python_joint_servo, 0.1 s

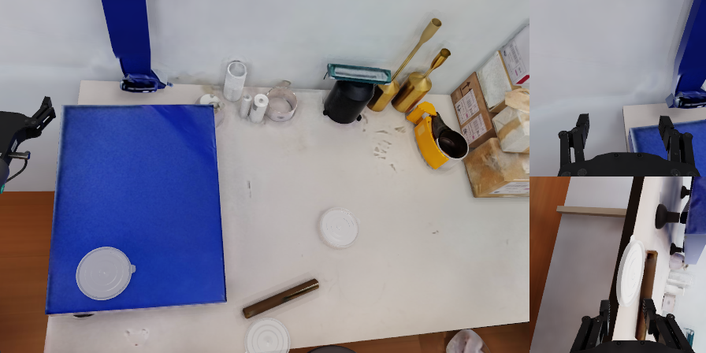R joints 34 80 -147 -123 -31 47 -67, 97 -206 24, 78 46 -42, 36 21 91, 35. L joints -9 9 -3 -116 -7 52 -10, 568 229 226, 94 -14 -30, -15 -99 -1, 72. Camera 150 2 865, 37 -22 -90, -13 -97 19
right.servo_j([0.601, 1.402, -2.573, -2.149, -0.534, 0.815, -1.172])
right.gripper.move(0.035)
left.servo_j([-0.165, 0.163, -0.060, -2.026, -0.122, 0.906, -0.177])
left.gripper.move(0.072)

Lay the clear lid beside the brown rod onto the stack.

right.servo_j([0.404, 1.351, -2.387, -2.107, -0.495, 0.837, -1.228])
right.gripper.move(0.036)
